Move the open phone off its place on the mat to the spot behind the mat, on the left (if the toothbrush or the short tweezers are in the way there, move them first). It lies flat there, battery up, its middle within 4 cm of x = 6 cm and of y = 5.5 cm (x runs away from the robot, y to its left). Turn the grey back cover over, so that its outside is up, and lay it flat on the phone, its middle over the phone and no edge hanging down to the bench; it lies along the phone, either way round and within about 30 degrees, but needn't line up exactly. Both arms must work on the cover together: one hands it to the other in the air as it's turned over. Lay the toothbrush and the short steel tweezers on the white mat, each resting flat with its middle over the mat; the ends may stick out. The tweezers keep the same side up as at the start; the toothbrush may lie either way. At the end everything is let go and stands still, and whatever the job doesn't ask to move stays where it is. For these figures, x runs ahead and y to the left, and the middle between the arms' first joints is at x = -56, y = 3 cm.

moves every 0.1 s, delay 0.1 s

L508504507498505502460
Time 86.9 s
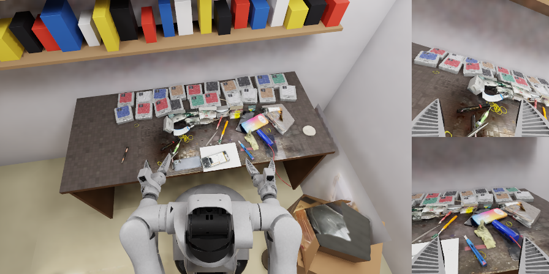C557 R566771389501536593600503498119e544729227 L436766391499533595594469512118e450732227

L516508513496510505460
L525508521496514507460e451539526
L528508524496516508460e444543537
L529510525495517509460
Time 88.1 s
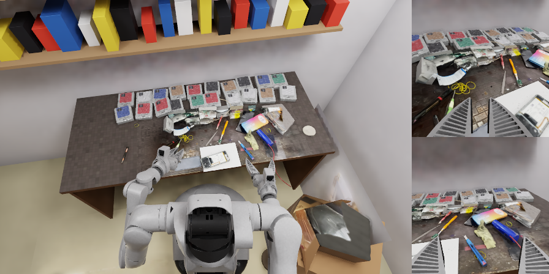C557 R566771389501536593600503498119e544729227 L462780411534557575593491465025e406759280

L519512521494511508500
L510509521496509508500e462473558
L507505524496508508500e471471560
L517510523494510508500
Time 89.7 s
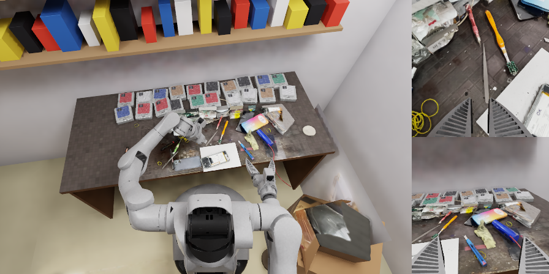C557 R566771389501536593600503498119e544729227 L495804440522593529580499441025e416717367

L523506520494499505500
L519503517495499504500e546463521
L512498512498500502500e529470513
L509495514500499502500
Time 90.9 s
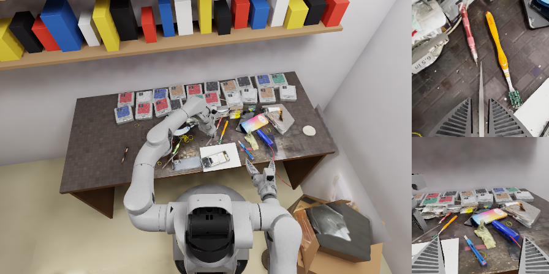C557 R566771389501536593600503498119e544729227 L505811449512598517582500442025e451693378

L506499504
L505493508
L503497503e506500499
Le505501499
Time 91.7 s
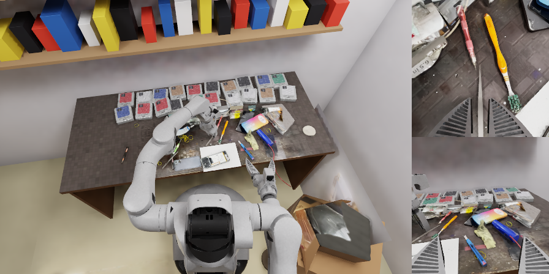C557 R566771389501536593600503498119e544729227 L507811450512598517582500442025e456690378

L499499502e504502499
Le504503499
L499501499
L500501498
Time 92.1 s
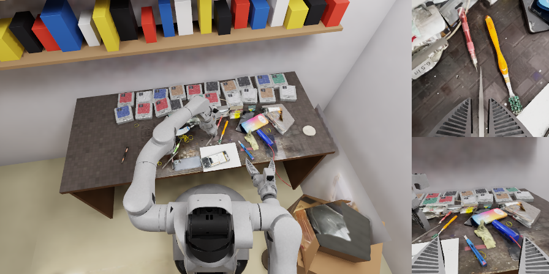C557 R566771389501536593600503498119e544729227 L506811451512598518582500442025e457690378

L500501498
hold
Le504503499
Le504503499
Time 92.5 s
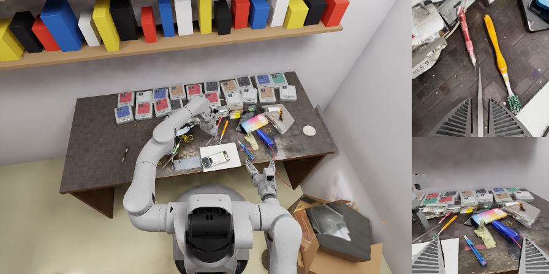C557 R566771389501536593600503498119e544729227 L506811450512598517582500442025e457690378

Le504503499
L500499502e504503499
Le504503499
hold
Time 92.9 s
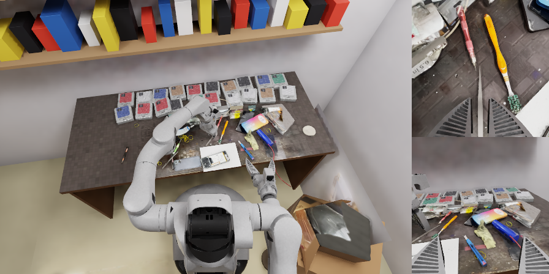C557 R566771389501536593600503498119e544729227 L506811450512598518582501442025e457690378

hold
hold
L500502499499500500500e506500499
L499504498e506500499
L499505498
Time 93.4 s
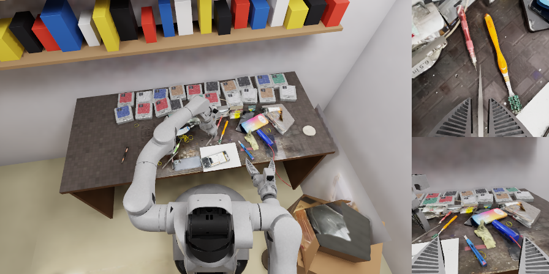C557 R566771389501536593600503498119e544729227 L506812449512598517582500442025e457690377

L501503500
L499503500
L499504499
L500505499500499500500
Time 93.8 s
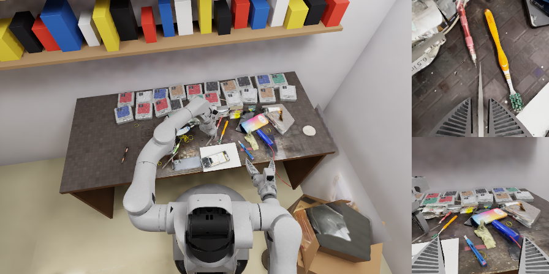C557 R566771389501536593600503498119e544729227 L506813449512598517582500442025e457691377

L500505499
L501504499
L501502500
Le504496499
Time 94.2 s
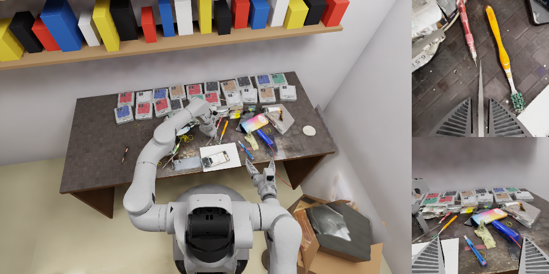C557 R566771389501536593600503498119e544729227 L505815449511598517582500443025e458691377

L501502500e505495499
L503498503
L503499502
hold
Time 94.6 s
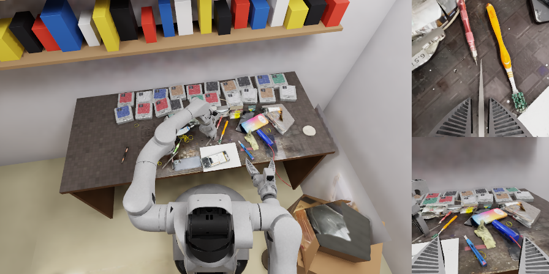C557 R566771389501536593600503498119e544729227 L505816449511598517582500443025e459691377

L501501501
hold
L500501501
L500502501
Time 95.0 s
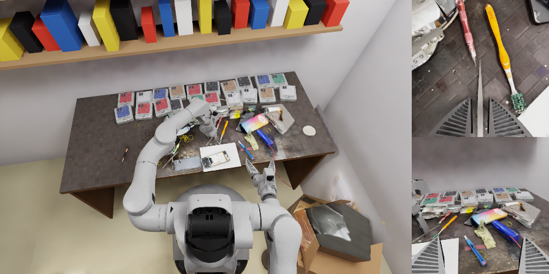C557 R566771389501536593600503498119e544729227 L506816449512598517582500443025e459691377

L500502501
L500500500
hold
L500499500
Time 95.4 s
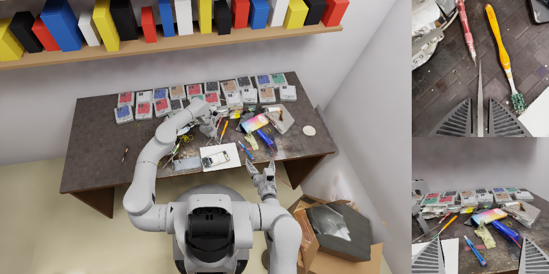C557 R566771389501536593600503498119e544729227 L506816449512598517582500443025e459691377

L500498500
hold
L500500500
hold
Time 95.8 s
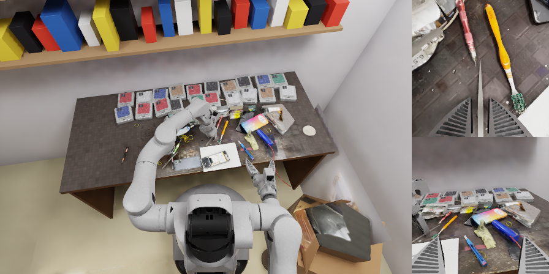C557 R566771389501536593600503498119e544729227 L506816449512598517582500443025e459691377

L500501500
L500502500
L500502500500500500474
L500502500500500500474
L500501499500500500492
L500501500500500500493
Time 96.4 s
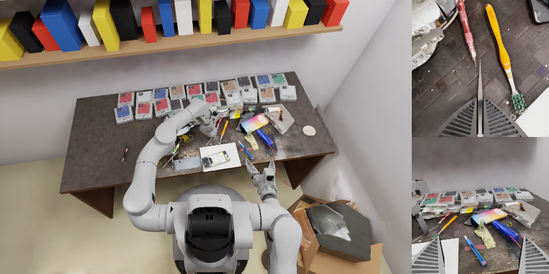C557 R566771389501536593600503498119e544729227 L506816449512598517582500443007e459691377

L500501500500500500493e504499499
L500501499500500500493
L500492500
L500483499
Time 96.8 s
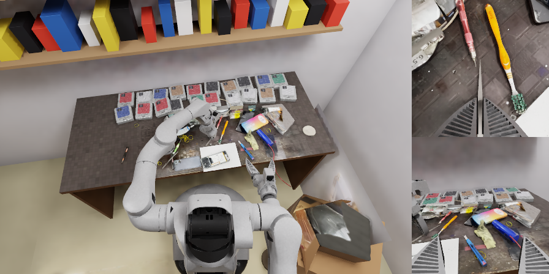C557 R566771389501536593600503498119e544729227 L506815449512598517582500443007e459689377

L499474501
L498472501
L499482501
L499492501
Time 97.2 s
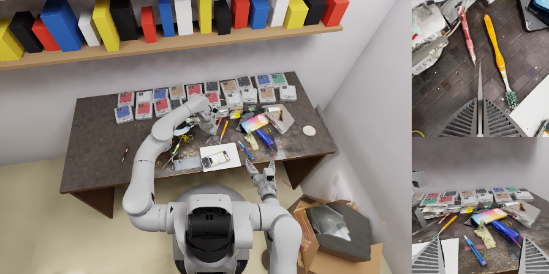C557 R566771389501536593600503498119e544729227 L506807449512598517582500443007e456686378

L499498500
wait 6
L502499494500506500493
L504499488500513500493
L504499486500518500493
